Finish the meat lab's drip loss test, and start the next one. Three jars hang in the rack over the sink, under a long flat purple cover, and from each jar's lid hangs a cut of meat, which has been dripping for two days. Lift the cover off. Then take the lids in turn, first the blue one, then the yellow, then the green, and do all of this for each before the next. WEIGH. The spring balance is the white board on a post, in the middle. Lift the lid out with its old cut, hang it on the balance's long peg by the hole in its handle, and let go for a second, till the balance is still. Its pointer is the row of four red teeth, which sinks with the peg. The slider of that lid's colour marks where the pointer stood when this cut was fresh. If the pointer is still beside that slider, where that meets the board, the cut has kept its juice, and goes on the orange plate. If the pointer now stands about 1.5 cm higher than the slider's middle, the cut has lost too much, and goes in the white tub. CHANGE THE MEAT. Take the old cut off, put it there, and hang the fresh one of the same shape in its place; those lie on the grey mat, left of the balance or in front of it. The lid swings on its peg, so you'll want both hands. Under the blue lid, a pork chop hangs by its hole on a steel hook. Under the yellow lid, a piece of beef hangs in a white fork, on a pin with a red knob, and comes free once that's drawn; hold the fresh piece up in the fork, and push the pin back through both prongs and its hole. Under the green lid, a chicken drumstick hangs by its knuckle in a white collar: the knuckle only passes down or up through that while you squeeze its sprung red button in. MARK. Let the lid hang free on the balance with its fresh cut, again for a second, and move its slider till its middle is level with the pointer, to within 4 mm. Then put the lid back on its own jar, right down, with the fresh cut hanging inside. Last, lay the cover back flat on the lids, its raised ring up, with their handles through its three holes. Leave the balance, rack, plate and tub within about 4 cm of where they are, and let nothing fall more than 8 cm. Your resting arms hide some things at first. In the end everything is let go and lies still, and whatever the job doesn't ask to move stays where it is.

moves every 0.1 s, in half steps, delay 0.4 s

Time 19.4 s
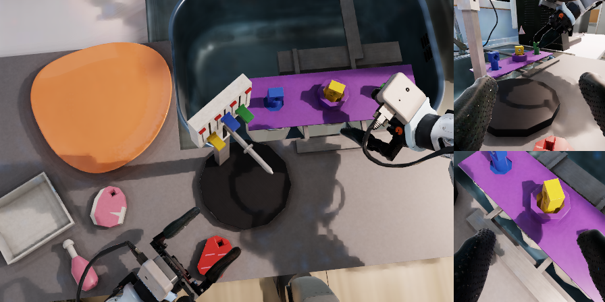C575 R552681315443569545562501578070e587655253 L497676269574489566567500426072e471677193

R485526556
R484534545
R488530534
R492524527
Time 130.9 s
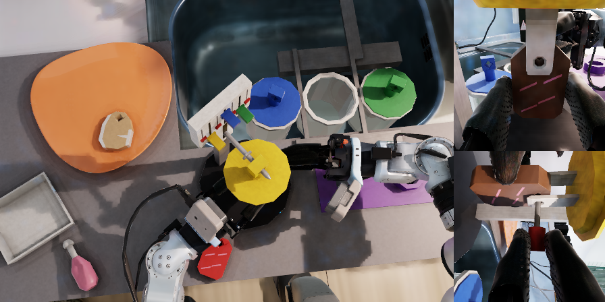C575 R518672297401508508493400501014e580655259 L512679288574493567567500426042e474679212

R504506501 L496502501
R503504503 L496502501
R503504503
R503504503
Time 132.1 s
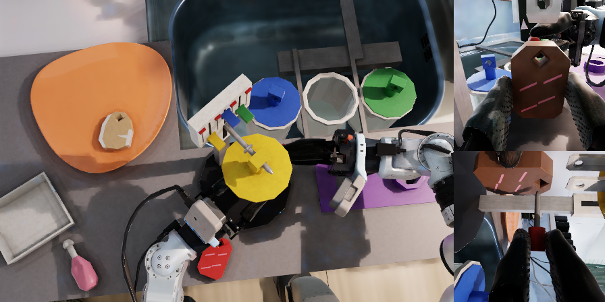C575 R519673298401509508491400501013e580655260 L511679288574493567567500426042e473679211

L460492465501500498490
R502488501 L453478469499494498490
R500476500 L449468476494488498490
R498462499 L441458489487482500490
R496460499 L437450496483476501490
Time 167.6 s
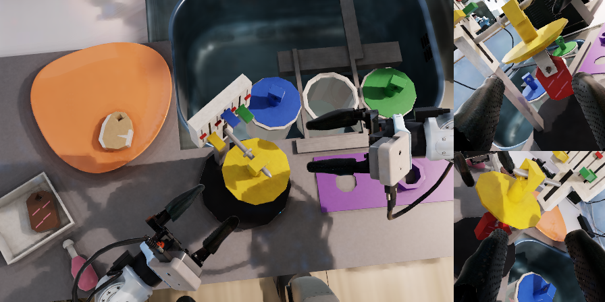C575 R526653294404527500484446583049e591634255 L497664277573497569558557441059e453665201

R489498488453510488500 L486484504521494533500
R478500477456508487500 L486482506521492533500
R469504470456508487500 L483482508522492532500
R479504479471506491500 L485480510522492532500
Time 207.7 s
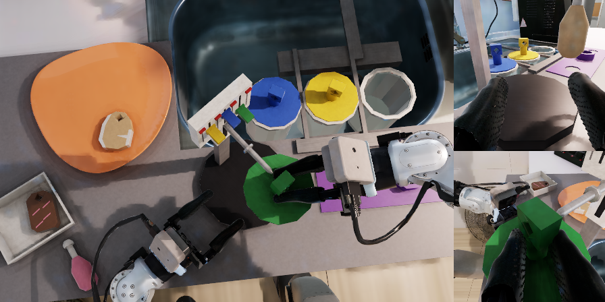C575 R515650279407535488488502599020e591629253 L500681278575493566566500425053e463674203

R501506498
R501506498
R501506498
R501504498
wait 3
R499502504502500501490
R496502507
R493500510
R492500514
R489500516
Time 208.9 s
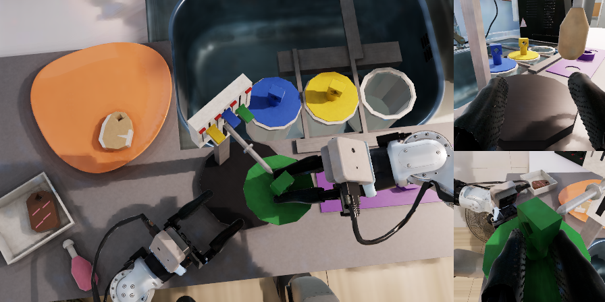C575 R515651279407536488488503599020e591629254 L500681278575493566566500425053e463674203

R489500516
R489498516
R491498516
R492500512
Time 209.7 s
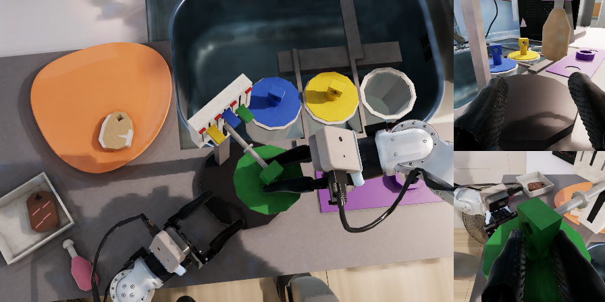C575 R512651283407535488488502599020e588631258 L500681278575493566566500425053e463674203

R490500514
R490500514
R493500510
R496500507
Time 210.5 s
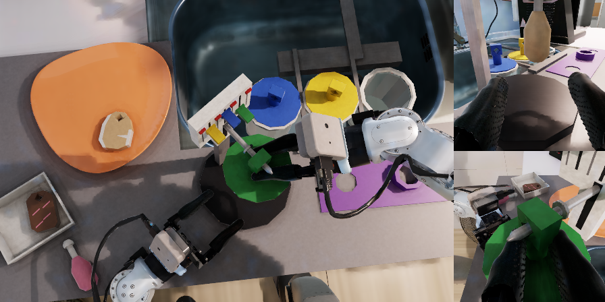C575 R508652286407535488488502599020e585632261 L500681278575493566566500425053e463674203

hold
hold
hold
R500500500502500501526
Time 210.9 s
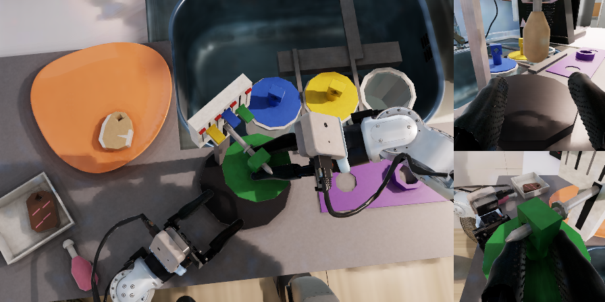C575 R508652287407535488488502599020e585632261 L500681278575493566566500425053e463674203

R500500500502500501526
R500500500500498500517
hold
hold
hold
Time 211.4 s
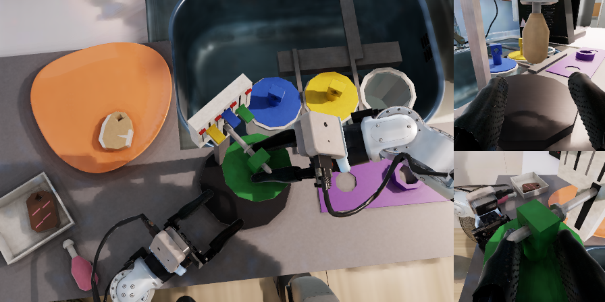C575 R508652287407536489488501599042e585632261 L500681278575493566566500425053e463674203

hold
R529492500502502501527
R558484502502502501527
R554482501501502502515
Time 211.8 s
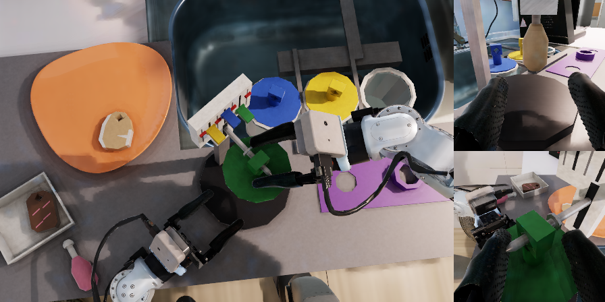C575 R508652287407536488488501599044e585632261 L500681278575493566566500425053e463674203

R544506492500506508500
R547532489499516512500
R539532489501514511500
R521524485504516514500
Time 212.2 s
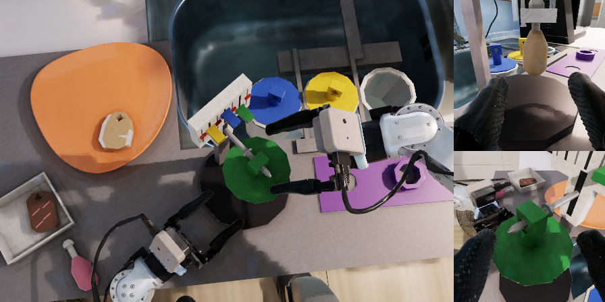C575 R516651288408537490490500599071e589631257 L500681278575493566566500425053e463674203

R514530487506522516500
R508532486503530518500
R496526486505530518500
R487522486506532516500
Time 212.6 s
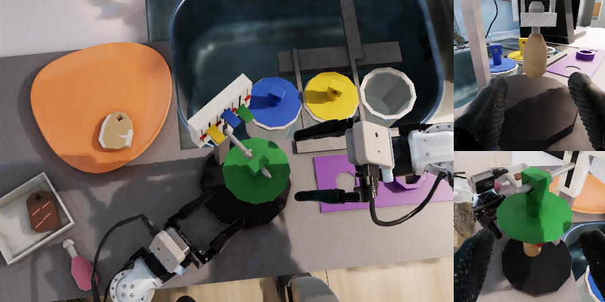C575 R523656287406534498498500600071e593630251 L500681278575493566566500425053e463674203

R485524487506532516500
R481522486504532516500
R479522486504530516500
R477522485504530514500
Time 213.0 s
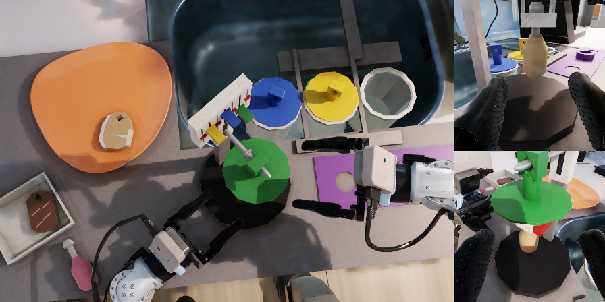C575 R524662286404525517516498599071e595631247 L500681278575493566566500425053e463674203

R478522483504530514500
R486514485502520509500
R488514484500518508500
R487514486500518508500
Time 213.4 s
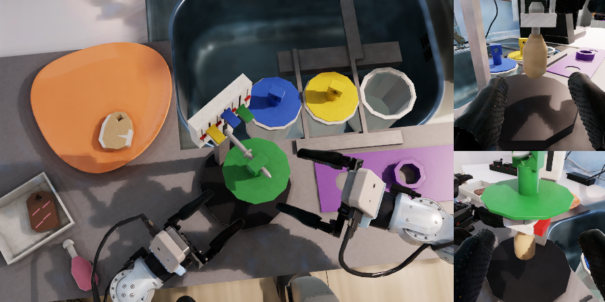C575 R520666285409513539539497592071e595637247 L500681278575493566566500425053e463674203

R485518481500518508500
R492514485499510504500
R494514484497508503500
R492514485497512503500
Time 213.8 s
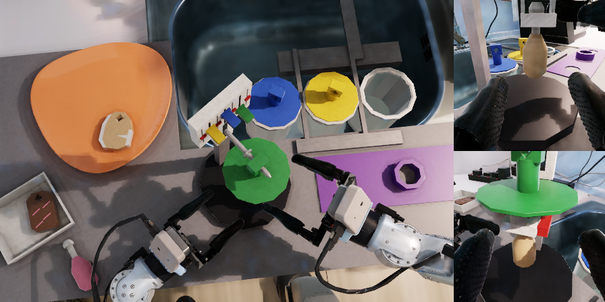C575 R517668284415506552552498585071e594644248 L500681278575493566566500425053e463674203

R489518482498514506500
R489516482498514506500
R494514486499508504500
R498510487
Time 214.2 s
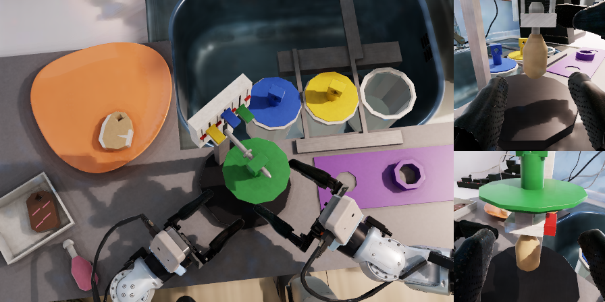C575 R516669284419503558558498581071e593649248 L500681278575493566566500425053e463674203

R500510487
R498508485
R500508487
R500508487
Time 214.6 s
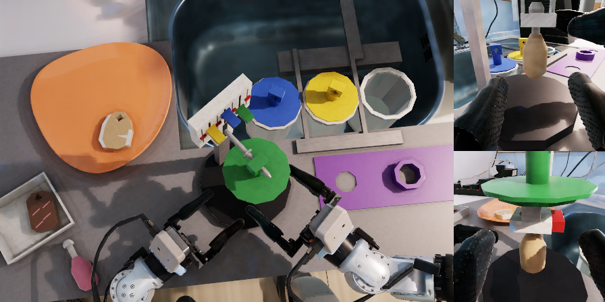C575 R514670283424499565565499576071e591654248 L500681278575493566566500425053e463674203

R500508485
R500508487
R500508487
R500506487
R498506485
R498506485
R498506485
R498506485
R498506485496496501500
R497504489
R498502491
R500502492
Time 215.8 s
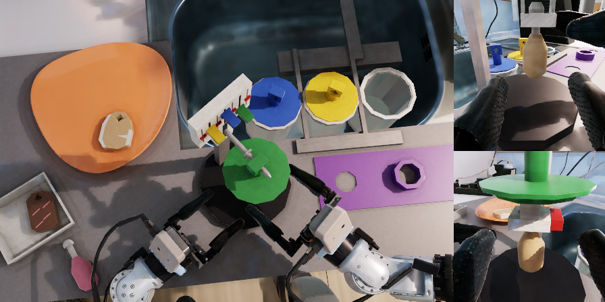C575 R514671283424500565565499576072e591655248 L500681278575493566566500425053e463674203

R500502492
R500502492
R500504492
R500504492
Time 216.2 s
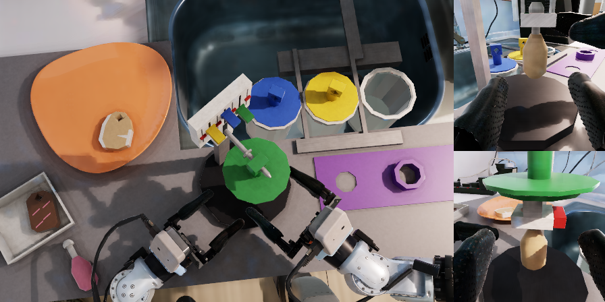C575 R514671282424500564564499576072e591655247 L500681278575493566566500425053e463674203

R500504492
R500504492
R500504492
R500502494
R499500496
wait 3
R490490505498512499500 L520498518501500498500
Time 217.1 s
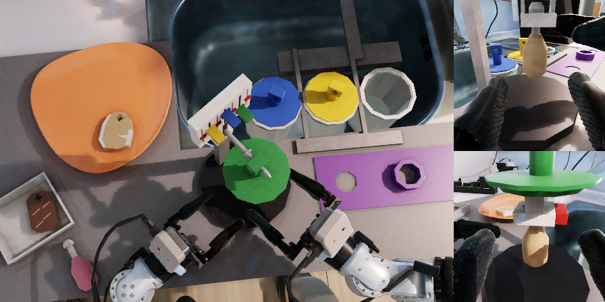C575 R514672282423500564564500577072e591655247 L500681278575493566566500425053e463674203

R484484512498522499500 L534498533503498497500
R484486512500520500500 L533502529
R487490515502516499500 L529508523500500500500
R487492517502510499500 L527504523
R487490517502508499500 L527504523
R492496512 L517506511
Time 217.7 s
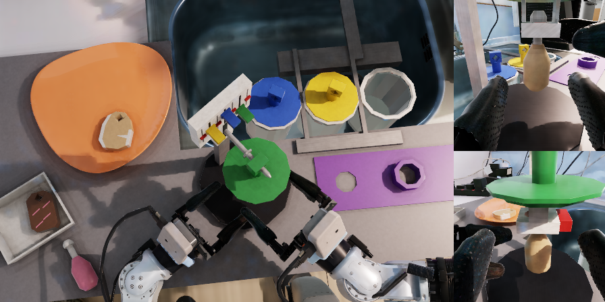C575 R512670282428501569569501572072e589657248 L503679281574489566566500425053e465676206

R492498512 L516504509
R492498512 L516502511
R491498516 L517500511
R492500514 L516502511
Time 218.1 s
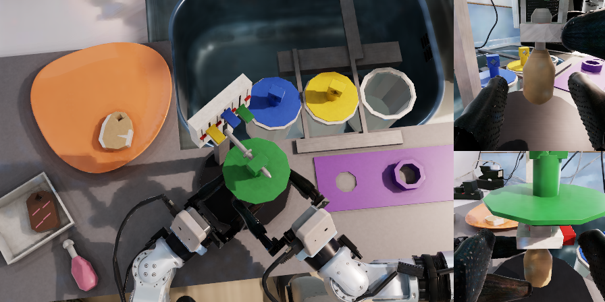C575 R510669284432500574574500568072e586660250 L508680286574489566567499425053e468677210

R494500513 L514502508
R495500509 L511502505
R495498509 L508502502
R496498507500500500488 L506500502500502500466
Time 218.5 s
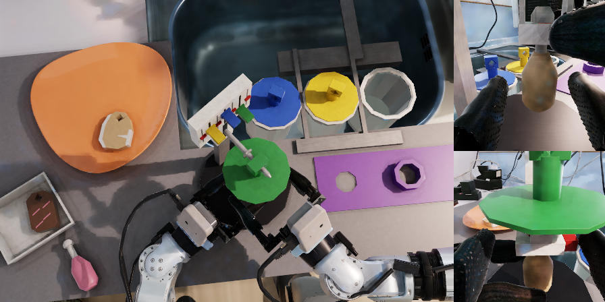C575 R509669286433500574574500567072e585660251 L510679287574489566567499425053e469677212

R498498506500500500488 L506500502500502500466
R498498506500500500494 L504500499500500500480
R498496506 L504500499500500500489
R498496506 L504500499502502501489
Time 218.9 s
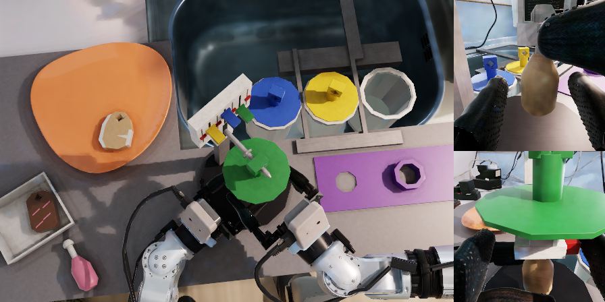C575 R508669286433500574574500567066e584660251 L510680288574489566567499425039e469677213

R498496506 L504500499500502500489
R499496504499502502460 L504500499
R499496504501502502460 L504498499
R496496501499498502474 L506500500
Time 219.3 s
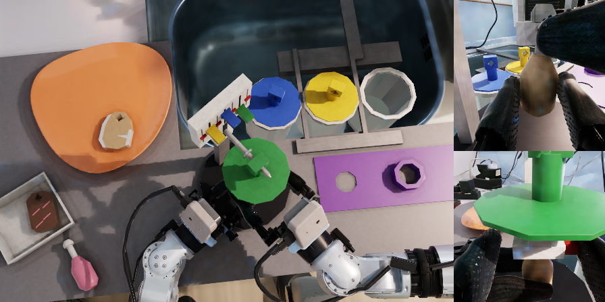C575 R508669287433501574574500567061e584660251 L510680288574489567567499426030e469677213

R497496503499500502482 L504500499
R498498501500500500482 L504500499
R498498501500500500482 L504500499
R497498503 L501498496
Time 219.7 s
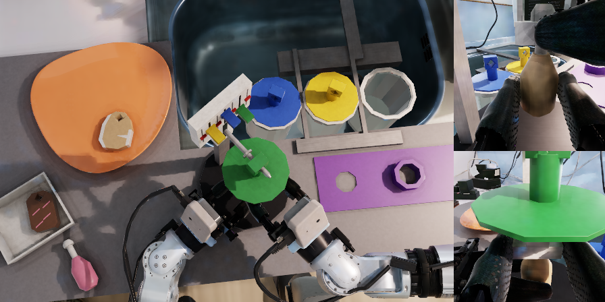C575 R508669287433501574574500567038e584660251 L510680288574489567567499426030e469677213

R497498503 L499496496
R497498503 L499496496
R498498501 L501496498
R498496501 L501496498
R498498501
hold
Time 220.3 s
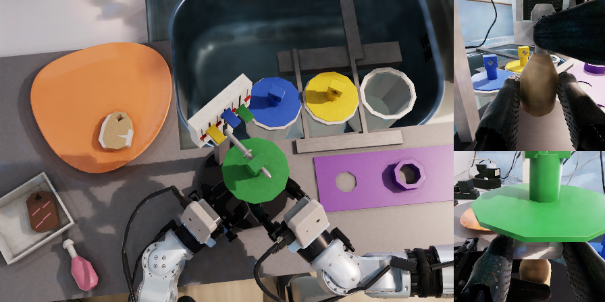C575 R508669287433501574574500567038e584660251 L510680288574490566567499425030e469677213

hold
hold
hold
hold
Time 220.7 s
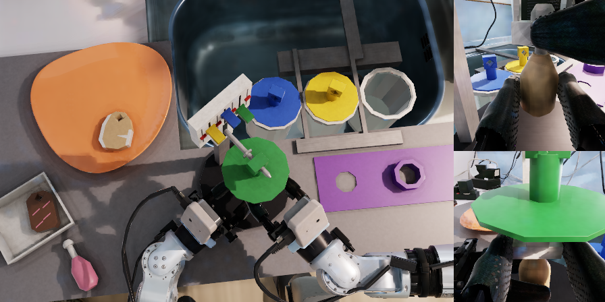C575 R508669287433501574574500567038e584660251 L510680288574490566566499425030e469677213

hold
hold
L498498501
L496496501
L496498501
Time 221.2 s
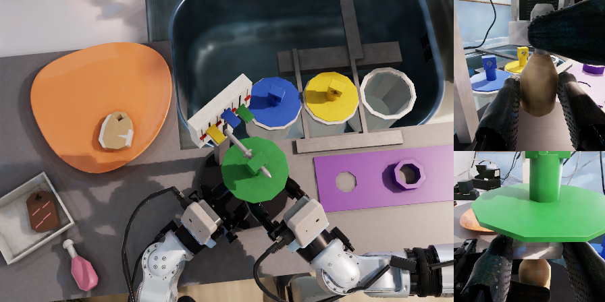C575 R508669287433501574574500567038e584660252 L510679288574490566566499425030e469677212

L498500499
L498502499
L498506499
L497506497
L495508496
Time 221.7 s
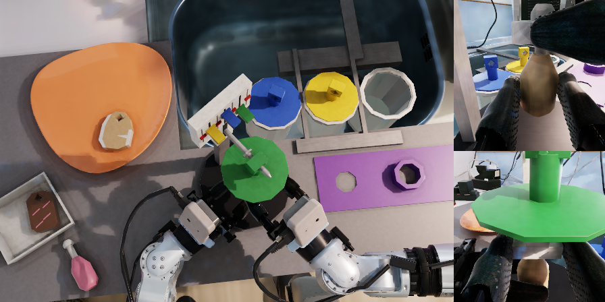C575 R508669287433500574574500567038e584660252 L510679288574490566567499425030e468677212

L498512499
L501516502
L503518503
R500490500 L501516502
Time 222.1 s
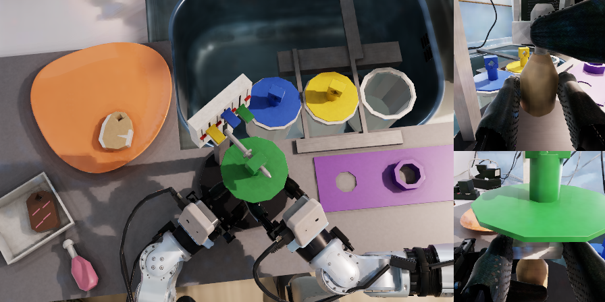C575 R508669287433501574574500567038e584660252 L509680287574489566566500425030e469677212

R500484500 L502514501
R500478500 L502514501
R500476500 L502514501
R500472500503500505490 L500516500495500503490
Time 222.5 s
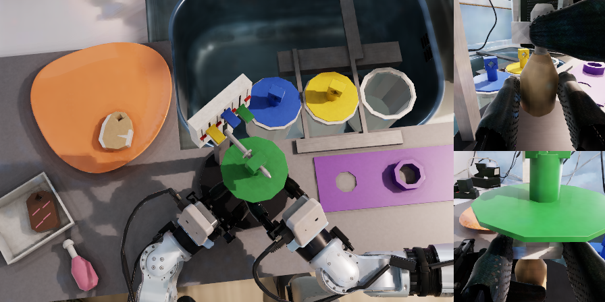C575 R508669287433502574574499567038e584660252 L510680287574487566566500425030e469677213

R499468502505500506490 L500518500493500504490
R499464502505500506490 L500520500493500504490
R498464501504500507490 L500522500493500504490
R498468501504500507490 L498524499491500503490
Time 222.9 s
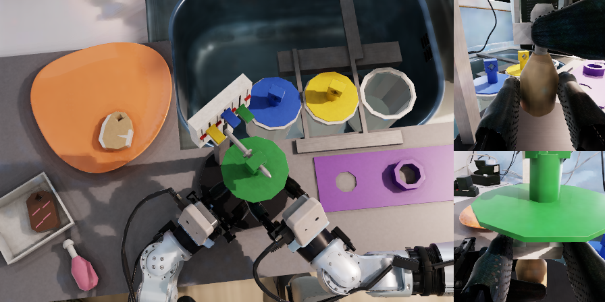C575 R508669287433504574574499567038e584659252 L510679288574486565566501425030e470677213

R497472503506500508490 L498528499488500505490
R497472503506500508490 L498530499488498505490
R497472503506500508490 L498528499488498505490
R497472503506500508490 L498528499488498505490
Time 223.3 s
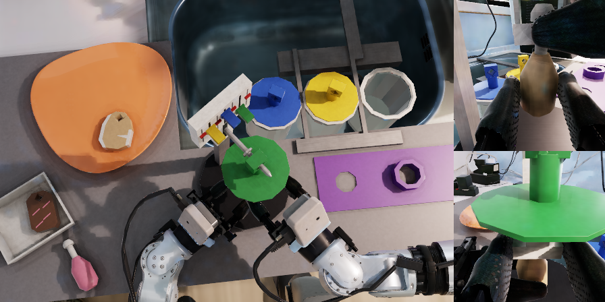C575 R508667287434505575575499567038e584658253 L510678288574484565566502425030e470677213

R497474503506498508490 L499530498488500505490
R497474503506498508490 L499532498488500505490
R497474503505500510490 L499530498488500505490
R497474503505500510490 L498530499488500505490
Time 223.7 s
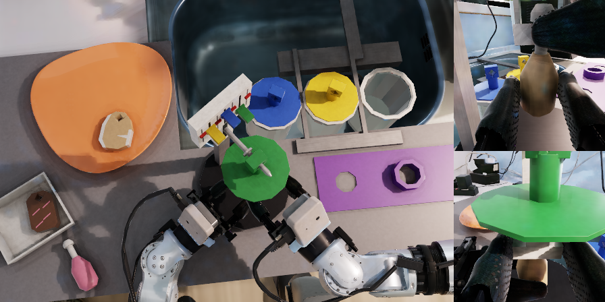C575 R508667287434506575575499566038e584658253 L510677288574484565566502425030e470677213

R497474503505500510490 L498530499488500505490
R497474503506500508490 L499530498488500505490
R497474503506500508490 L499530498488500505490
R498478501506500508490 L499524498488500505490
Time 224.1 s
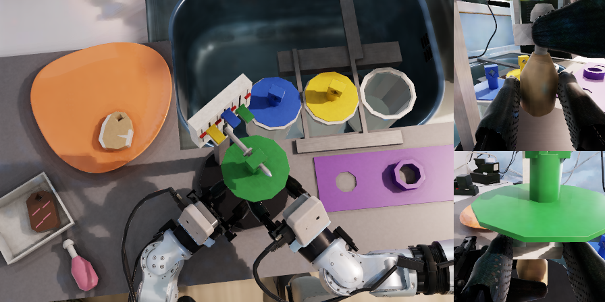C575 R508667287434506574575499567038e584658253 L510677288574484565566502425030e469677213

R499482502506500508490 L501520498488500505490
R499486502506500508490 L501514498489500503490
R500490500506500508490 L501510498491500503490
R500494500506500508490 L501506498491500503490
R500498500505500506490 L502502499493500502490
R502504501
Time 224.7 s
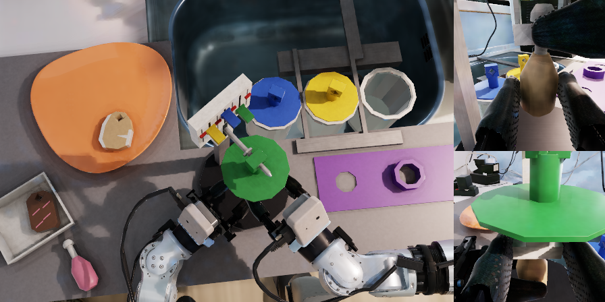C575 R508667287434505575575499567038e584658253 L510677288574485565566502425030e469677213

R502508501 L504494499
R502508499 L504496499
R502508499 L502496499
R504508499 L504496499
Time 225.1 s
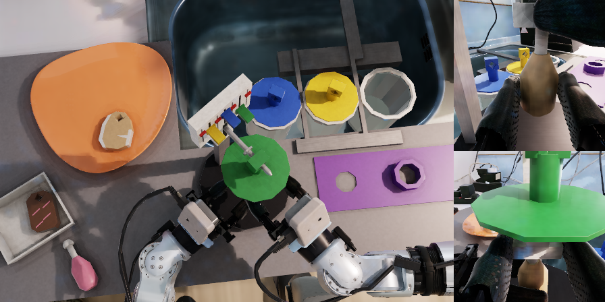C575 R508666287433500574574501567038e584659252 L509678288574490566567500425030e468677212

R504508499 L504496499
R502506501 L504498501
R504506501 L504498501
R504506501
R502506501
R502506501
R502506501
R502506501
R502506499
R502506499
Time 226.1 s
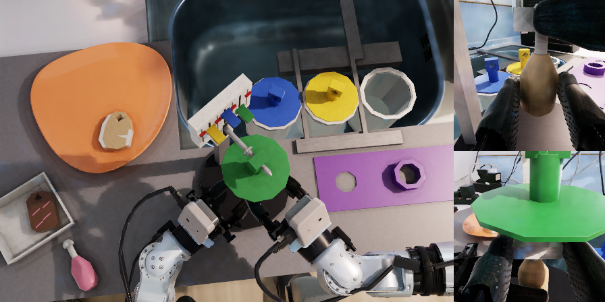C575 R508666287433500574574501567038e584659252 L510678288574490566567500425030e468677212

R502506499
R502506499
R502506499
R500504500
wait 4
L499496498
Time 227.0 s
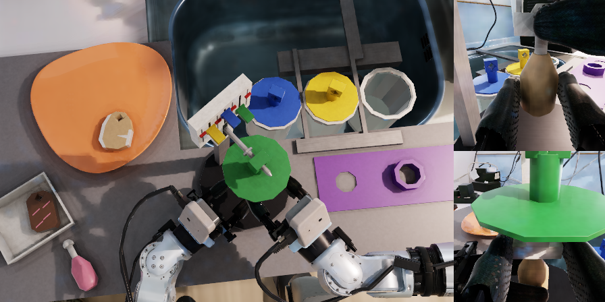C575 R508667287433500575575500567038e584659252 L510678288574490566566500425030e468677212

L499494496
L499496498
L498504499
L498512499
L498514501
L499512502
L501512502
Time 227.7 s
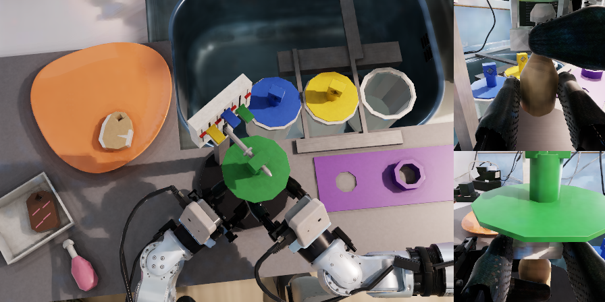C575 R508667287433501574574500567038e584659252 L510677287575489565566500425030e468677212

L498514499
L495520496
L495520496
R500492500 L495522496
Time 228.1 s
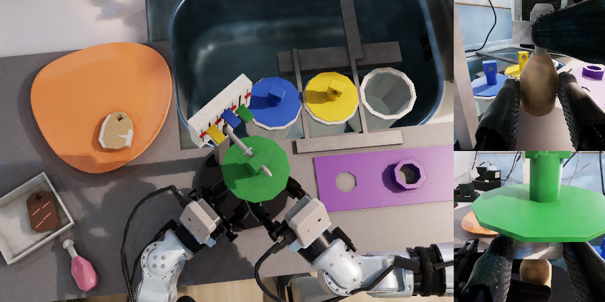C575 R508667287433501574574500567038e584659252 L511677288574488566566499425030e468677213

R500486500 L497524497494498505490
R500478500 L497526497494498505490
R500474500 L497528497494500505490
R500474500 L497530497494500505490
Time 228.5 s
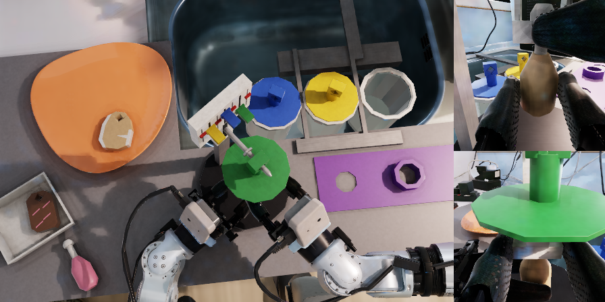C575 R508667287433501574574500567038e584659252 L510678288574487566566500425030e469677213

R500486500 L499520498
R502496501 L499510498
L499510498
L499510498
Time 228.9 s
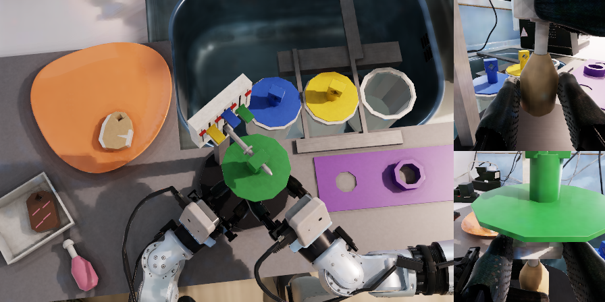C575 R508664287433501574574500567038e584658253 L510680288574487566566499425030e469677213

L499510498
L499508498
L499508498
L499508498
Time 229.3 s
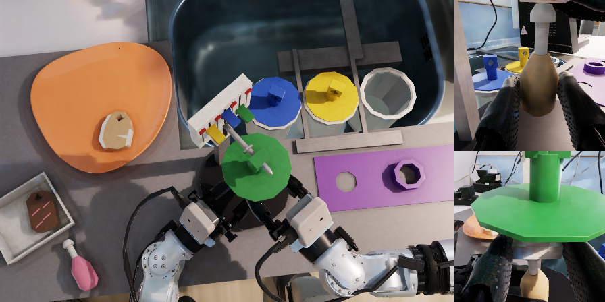C575 R508664287433500574574500567038e584658253 L510681288574488566566499425030e470677213

L499508498
L499508498
L499508498
L499506498
L499506498
L499504498
L501504498
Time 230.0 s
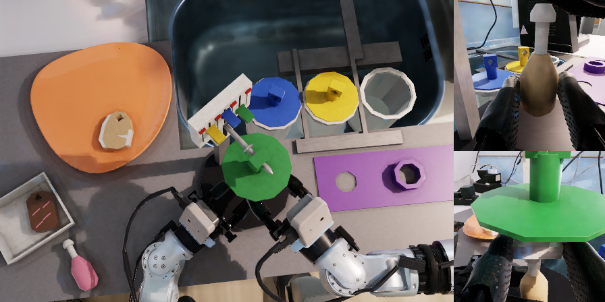C575 R508663287433500574574500567038e585658253 L510681288574488566566499425030e470677213

hold
L477502479
L456502460
L437494458493496502490
L431482467489492503490
L425478478477486506490
L422474487471480508490
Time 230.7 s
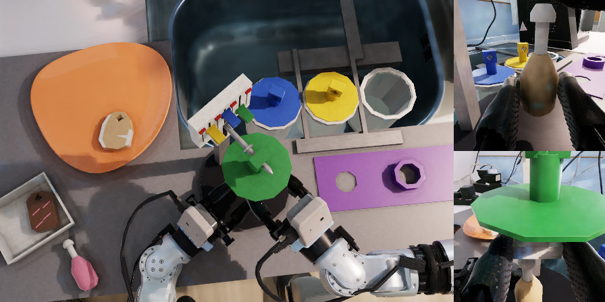C575 R508663287433500574574500567038e585658253 L507683284575491566566500425030e467676210

L449478497477484506490
L446478499477484506490
L432480497472482509490
L442484498477484508490
